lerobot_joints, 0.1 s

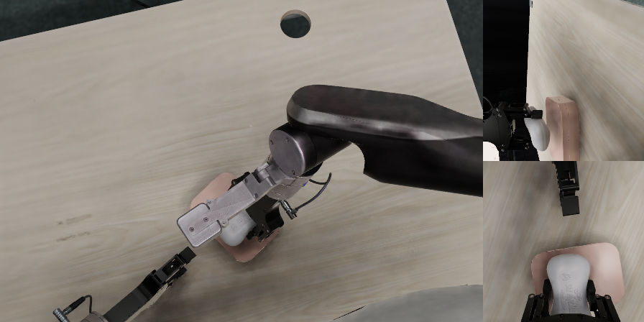R joints 50 28 -84 -89 2 33 55, 301 13 69, -13 34 -93, 94 35 -1, 43. L joints 19 42 28 -87 85 -26 23, 257 120 55, 46 -80 -38, -19 34 -92, 54. Camera 155 54 1092, 22 -5 -98, -24 -97 0
{"right_j1.pos": 49.8, "right_j2.pos": 27.6, "right_j3.pos": -84.5, "right_j4.pos": -89.2, "right_j5.pos": 1.5, "right_j6.pos": 33.2, "right_j7.pos": 55.2, "right_grip.pos": 62, "left_j1.pos": 19.5, "left_j2.pos": 41.6, "left_j3.pos": 27.9, "left_j4.pos": -86.9, "left_j5.pos": 85.1, "left_j6.pos": -25.9, "left_j7.pos": 22.9, "left_grip.pos": 78}

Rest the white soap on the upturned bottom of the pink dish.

{"right_j1.pos": 49.3, "right_j2.pos": 26.2, "right_j3.pos": -84.1, "right_j4.pos": -87.9, "right_j5.pos": 1.6, "right_j6.pos": 33.7, "right_j7.pos": 54.1, "right_grip.pos": 36, "left_j1.pos": 19.5, "left_j2.pos": 41.6, "left_j3.pos": 27.9, "left_j4.pos": -86.9, "left_j5.pos": 85.1, "left_j6.pos": -25.9, "left_j7.pos": 22.9, "left_grip.pos": 79}
